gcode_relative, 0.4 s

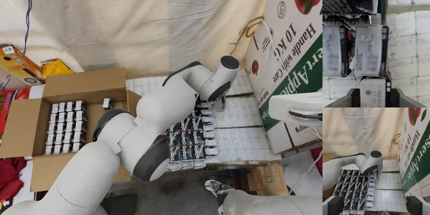R 237 -271 560, 55 0 -83, 0 -100 0, 78. L 500 -295 55, 0 -8 -100, 100 -5 0, 32. Camera 111 12 859, 40 -3 -91, -9 -100 0

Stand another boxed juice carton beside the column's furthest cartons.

T2 G91 G1 X-0.6 Y0.4 Z-0.2 A0.5 B0.0 C0.4 S42.8
